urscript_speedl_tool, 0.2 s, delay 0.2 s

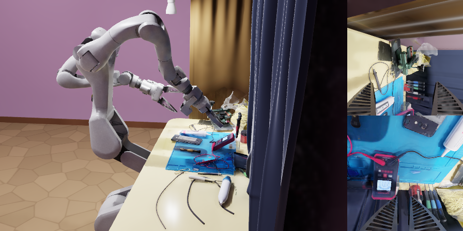R 231 678 1738, 67 74 8, -2 -8 100, 21. L 36 654 2023, 92 38 -13, 38 -93 -5, 119. Camera 802, 0 34 94, 100 0 0

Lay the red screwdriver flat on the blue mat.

speedl(in_tool([-0.054, 0.028, 0.049, -0.06, -0.54, -0.19]), a=5) # right
rq_move(208) # right
speedl(in_tool([0.000, 0.000, 0.000, 0.00, 0.00, 0.00]), a=5) # left
rq_move(2) # left
